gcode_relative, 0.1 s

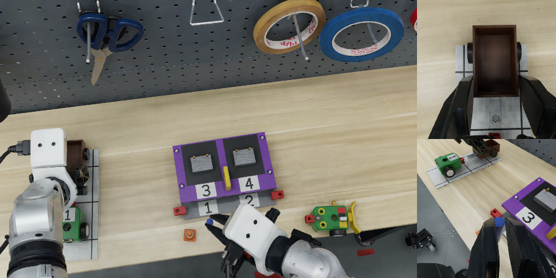R 224 36 107, 51 72 -47, 81 -58 -1, 9. L 351 267 34, 56 -1 -83, -1 -100 0, 40. Camera 107 55 787, 35 -3 -94, -10 -100 0

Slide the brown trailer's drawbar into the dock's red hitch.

T1 G91 G1 X0.0 Y0.0 Z0.0 A0.0 B0.0 C0.0 S0.0
T2 G91 G1 X-1.3 Y-8.5 Z12.3 A0.1 B0.1 C0.0 S29.0
